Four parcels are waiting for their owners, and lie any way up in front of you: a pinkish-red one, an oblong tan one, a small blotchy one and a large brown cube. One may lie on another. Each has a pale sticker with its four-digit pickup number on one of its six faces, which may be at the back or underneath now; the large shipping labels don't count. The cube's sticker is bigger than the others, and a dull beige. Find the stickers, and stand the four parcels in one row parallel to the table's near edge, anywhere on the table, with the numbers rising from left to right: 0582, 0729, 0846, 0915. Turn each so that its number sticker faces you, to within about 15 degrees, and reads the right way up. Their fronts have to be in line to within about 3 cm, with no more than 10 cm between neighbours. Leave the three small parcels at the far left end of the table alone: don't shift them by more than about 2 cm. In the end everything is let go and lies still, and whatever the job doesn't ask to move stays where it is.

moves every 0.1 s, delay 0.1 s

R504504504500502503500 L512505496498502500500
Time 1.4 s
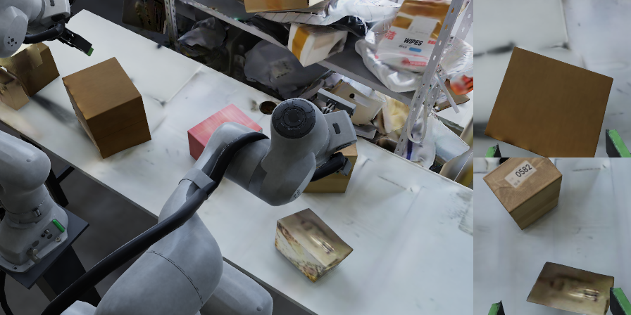C553 R545722414528587541586497448088e453680294 L394722512525587543584502446088e328680376

R508508509499504505500 L524510492496504499500
R512511513499505507500 L534514489494506499500
R512511514499505507500 L533513491494506499500
R509508510499504506500 L527510492495504499500
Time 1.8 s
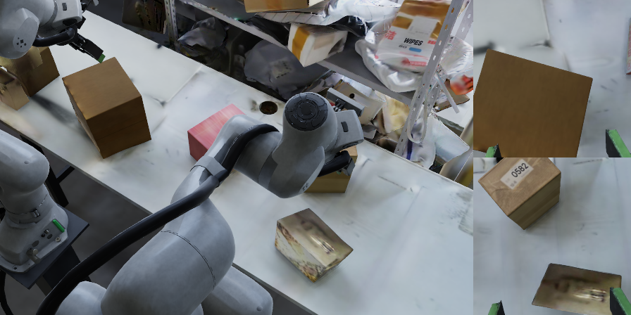C553 R548726417523589538582503443088e457673299 L403726508529589536580498441088e327676380

R509508511499504506500 L528510492495504499500
R510509513499505507500 L530511490495505498500
R512512514499506508500 L534513490495506498500
R507506509499503504500 L520507495497504499500
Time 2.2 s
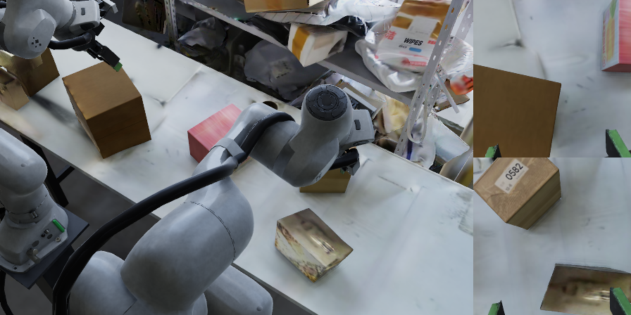C553 R552730421517592535577509437088e463666307 L415731504532591527576492435088e326671387

R506505508499503504500 L520507494497503499500
R507507509499505506500 L525509491495504498500
R511512513498505508500 L535515488494506498500
R509507511499503504500 L522508496497504499500
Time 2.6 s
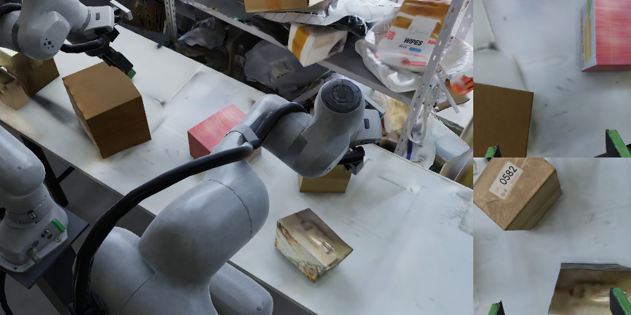C553 R555734425512594532572514432088e468661313 L425735501536591519572486432088e327667394

R507505509499503504491 L520506496497504499491
R506507509498505506491 L524509491496505498491
R511512513497505508494 L535515488494506497493
R508507511499503504500 L523509496497503498500
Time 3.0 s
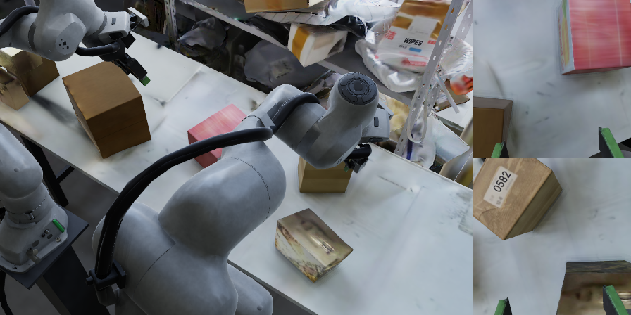C553 R559737429507595529567517428079e474657321 L436739497538592512567481428078e330662402

R506505508499503504493 L520506495497504498493
R506506508499505505493 L524508491496505498493
R511512513497506507495 L534514488494506497495
R509508511498503504500 L522509496497504498500
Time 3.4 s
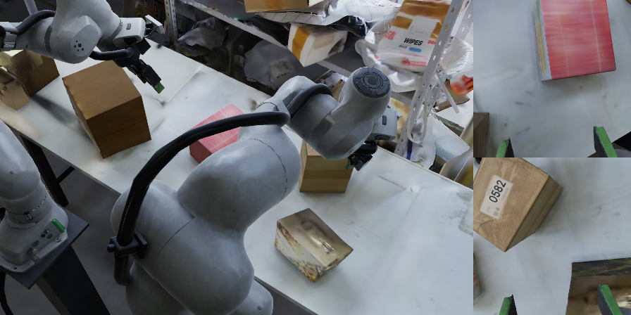C553 R562740432502596527561520423072e479654328 L446743494542591504561475425071e334658411

R506506509498503504492 L520507495497504498493
R506506508498505506492 L524508491496505497493
R511512512497506507494 L535514488494506496494
R508508511498503504500 L523510496497503498500
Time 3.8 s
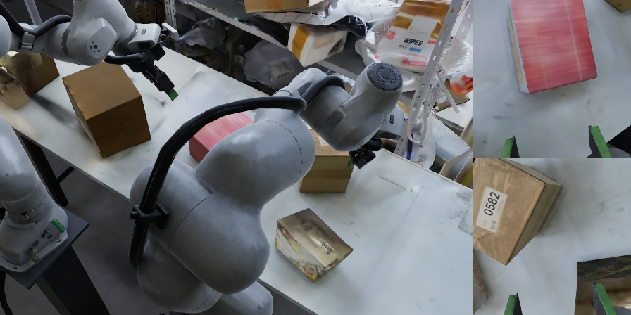C553 R565744436497597523554521418064e485653336 L456747491545589496555469423064e339655419

R506505509498503504493 L520507495497503498493
R506505508498505506493 L524507491496505497493
R512511513497506507495 L535514488494506496493
R508509510498503504500 L523510496497503498500
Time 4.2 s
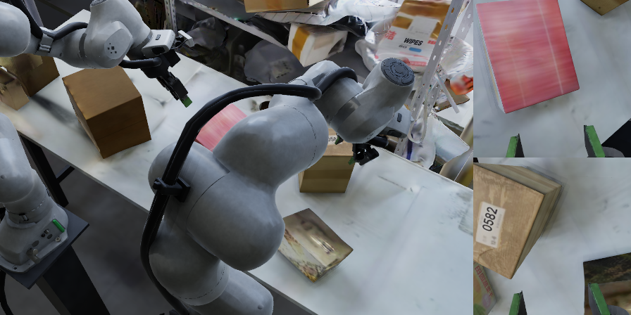C553 R569748440491597520547522414057e491652345 L466751487547587488549463421056e347653426

R506506509498503504494 L521507495497503497495
R506505508498505505494 L524507491496505496495
R512511513496506507500 L534514488495506495500
R508509510497503504500 L523511496498503498500
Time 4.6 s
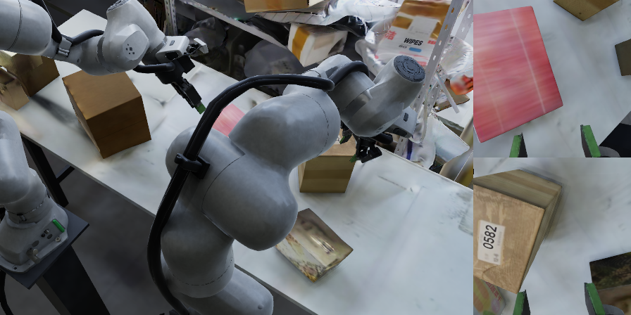C553 R573752445485597517538522410051e497653353 L478756483550584479542456421051e357652432

R507505509498503504500 L520507496498503497500
R507505508498505505500 L524507492496505496500
R511511512496506506500 L535514488494506495500
R509509510497503504500 L524511495497503498500
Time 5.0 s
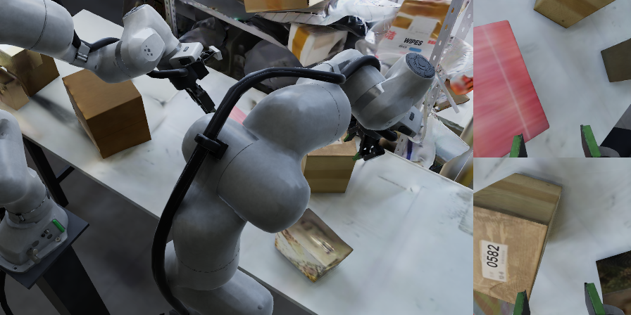C553 R576756448480597514531520407051e502655361 L488760480553580472535450421051e367653436

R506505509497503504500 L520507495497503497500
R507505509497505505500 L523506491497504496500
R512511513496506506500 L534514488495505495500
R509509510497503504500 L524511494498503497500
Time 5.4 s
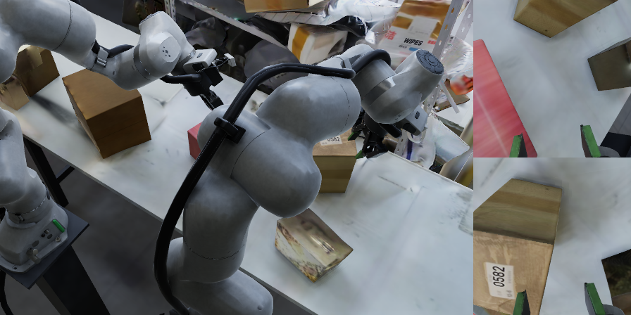C553 R578758451476596511525518405051e507658368 L496763477555577467529445421051e376655439

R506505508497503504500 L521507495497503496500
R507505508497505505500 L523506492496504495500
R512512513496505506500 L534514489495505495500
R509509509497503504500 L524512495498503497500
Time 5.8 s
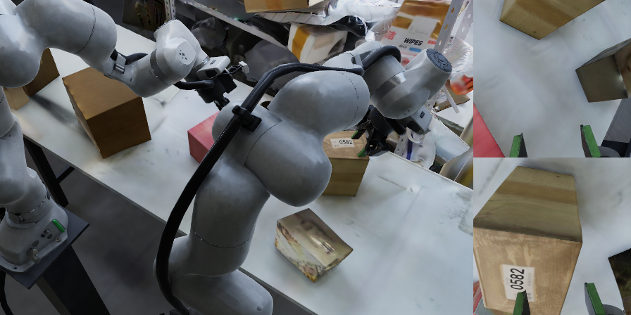C553 R582762455470595509518514403051e512662375 L506767474557572460522440423051e386658442

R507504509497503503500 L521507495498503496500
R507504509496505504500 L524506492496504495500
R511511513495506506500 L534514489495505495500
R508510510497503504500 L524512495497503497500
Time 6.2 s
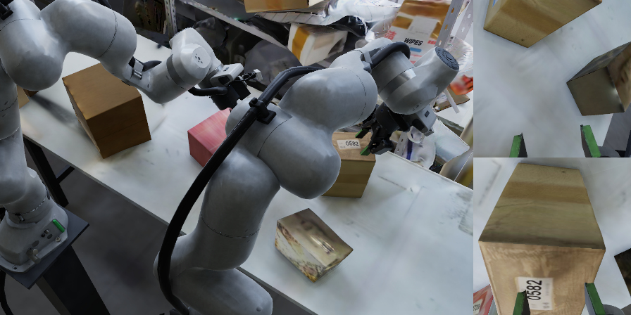C553 R585765459465594505511510401051e518668382 L516771470558567454514436425051e395663444

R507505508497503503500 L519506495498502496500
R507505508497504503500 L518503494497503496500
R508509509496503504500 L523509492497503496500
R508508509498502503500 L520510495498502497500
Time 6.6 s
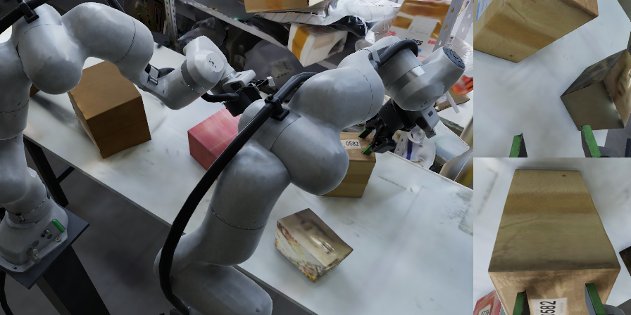C553 R587768462461592502505504400051e523674388 L525775468560562449507432427051e402668447

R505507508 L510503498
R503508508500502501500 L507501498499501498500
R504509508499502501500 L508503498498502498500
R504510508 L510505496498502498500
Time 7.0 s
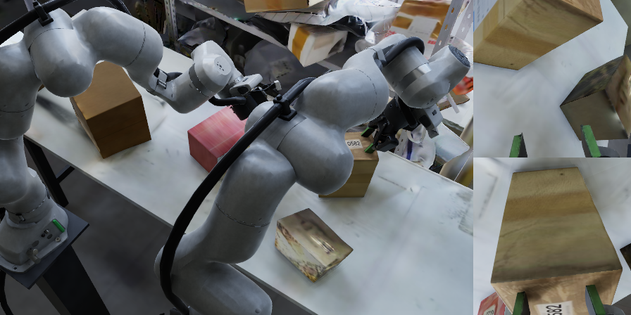C553 R589768463458591501503502400051e526678390 L530776467560559447504431428051e407671449

R504511509500501501500 L509504498
R504512508500502501500 L508502498499500499500
R505513509 L507502498499500498500
R505514509500502500500 L507504498
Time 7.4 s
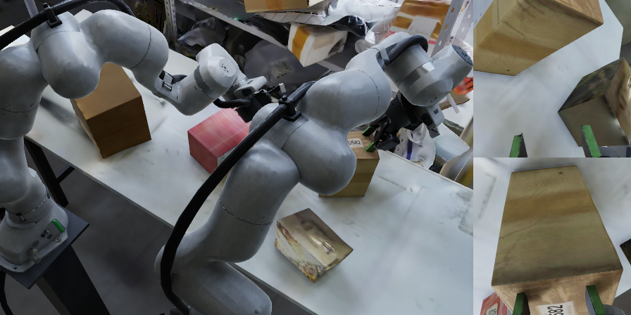C553 R590768464456590499501500400052e528681391 L533778466561557445502430429051e409674450

R504515509 L506503498499501499500
R503515508 L504501499
R503515508
R503515508
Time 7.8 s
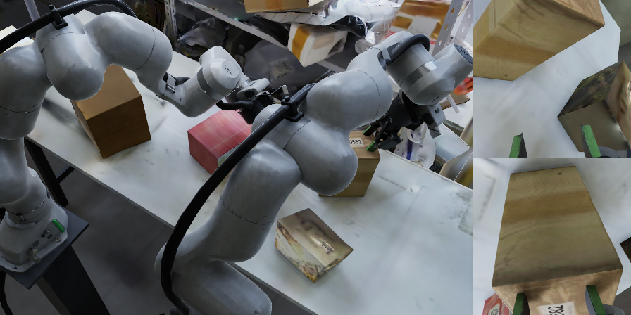C553 R590768464456590499500499400052e529682392 L535779465561556444500429429051e411675451

R503515508
R503515508
R503515508
R503515508
R503515508
R503515507
R503515507
R502515507
R502515508
R502515508
R505503508503500499500 L503500499
R508490508505500500500 L506500499
R517480506512500500500 L509500498
R523474500515499501500 L510500498
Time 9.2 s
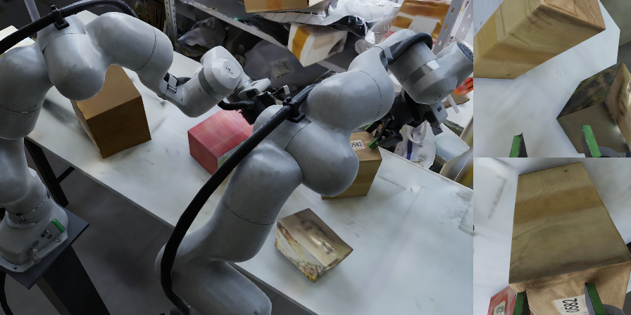C553 R593765466456590504500504400051e530682391 L536779465561556444500429430051e411676451

R526493498518499501500 L514500496
R524516501518499501500 L517500495501499501500
R517535503513500501500 L517500496
R510530501508500501500 L514500497
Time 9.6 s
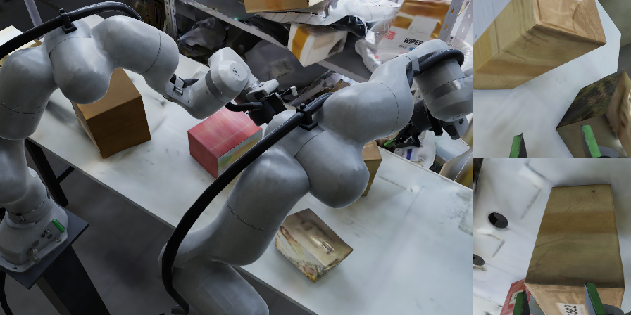C553 R603765466455586524501528404051e534682386 L542778463561556444501429429051e414678451

R505519502505499500500 L511500498500499500500
R505516502504500499500 L509500498
R504511500 L506500498
R503509501503500500500 L504500499
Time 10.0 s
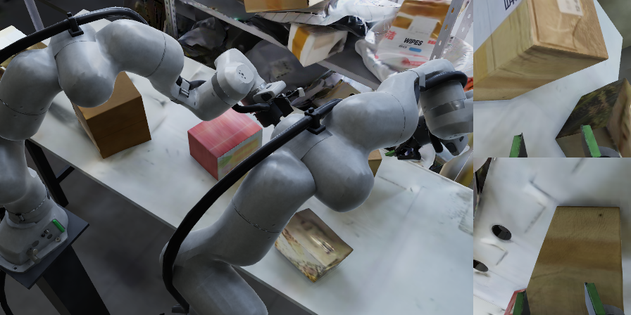C553 R606775466455584530501534406051e537685386 L546778462561557445502429429051e416681450

R502507502 L504500500
R503510500502500500500 L505500499
R503509501502500500500 L505500499
R502507502 L503501499
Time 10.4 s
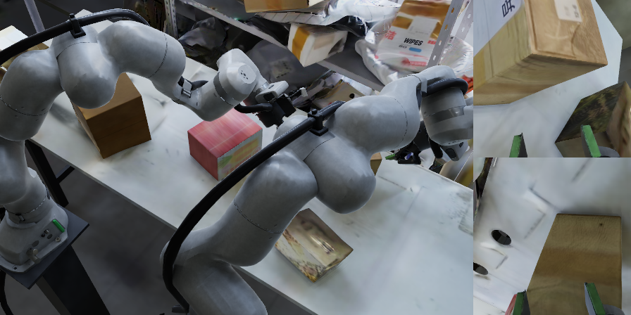C553 R607777466455583532502536407051e538686386 L548778462561556445502429430051e417681450

R502507500502500500500 L503500499
R502508500 L504500499500499501500
R502505501502500500500 L504500499
R501502501 L502501500
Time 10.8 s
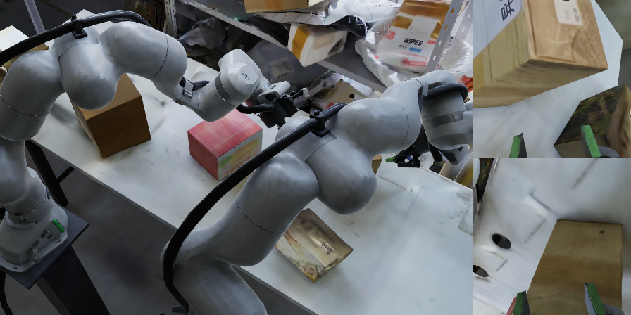C553 R608780466455583533502538408051e539687386 L549778461561557445503429430051e417682450

hold
hold
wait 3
R499509500 L502511497501499499500
R498518500500498500500 L505521494501498499500
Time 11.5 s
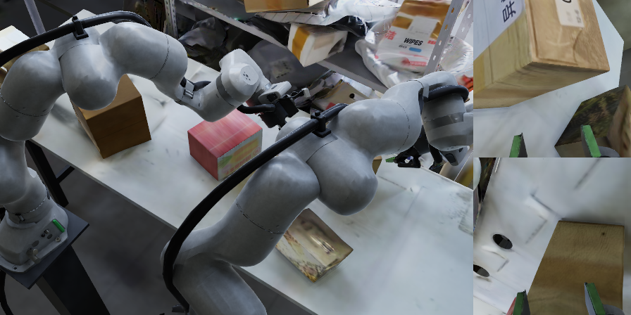C553 R608781466455582534502539408051e539687386 L549779461561557445503429429051e418683450

R493526500500495500500 L513529492500495499500
R489525500499493499500 L520528494500493498500
R486516498499495499500 L523518498500494498500
R484509498 L522512499500497499500
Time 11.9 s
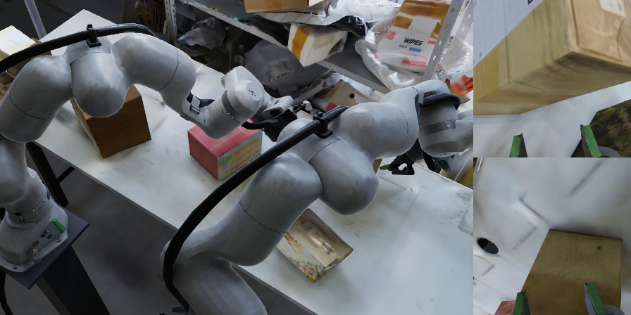C553 R604790466453583531508539408051e540689388 L554790459565557450507430429051e422688450

R486503497 L519502502
R488501498 L515501502
R491500499 L510501501
R492500499 L509500501
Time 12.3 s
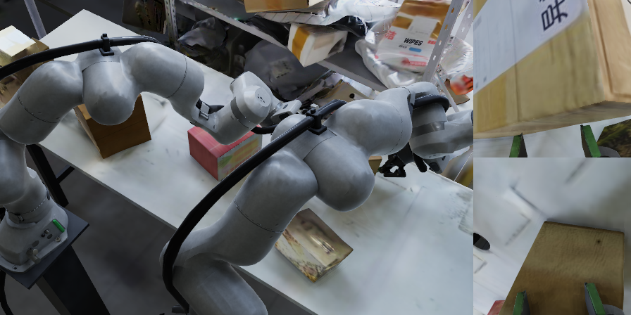C553 R599792465453583530509539408051e538686387 L561792459567556451508429430051e426694450

R491500499 L509500501
R487500499 L511500502
R485498499 L512498502
R482496499 L513496502
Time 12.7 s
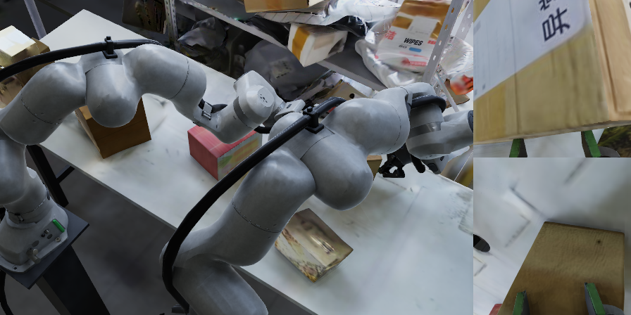C553 R599792465455584531509539408051e536684387 L563792459566557450507429430051e427695450

R482488499499498503500 L512487502
R481480499499497504500 L511479502
R482476499499498505500 L507474502500498498500
R484478499499498505500 L503476502500497498500
